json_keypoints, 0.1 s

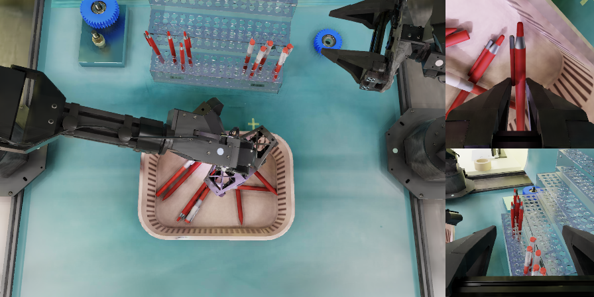R 145 -182 268, 26 96 -12, 96 -27 1, 63. L -35 -62 48, 8 -24 -97, 66 -72 23, 11. Camera -161 6 793, 21 -2 -98, 0 -100 2
{"right": {"points": [113.5, -296.3, 282.7, 105.2, -170.5, 267.7, 185.3, -192.6, 268.1]}, "left": {"points": [-44.6, -32.9, 164.3, -24.5, -72.9, 51.8, -45.0, -50.4, 44.5]}}

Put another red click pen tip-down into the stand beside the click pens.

{"right": {"points": [113.5, -296.4, 282.6, 104.8, -170.5, 267.6, 185.4, -192.7, 268.0]}, "left": {"points": [-44.6, -15.2, 250.7, -14.8, -57.7, 142.1, -26.3, -42.9, 135.0]}}
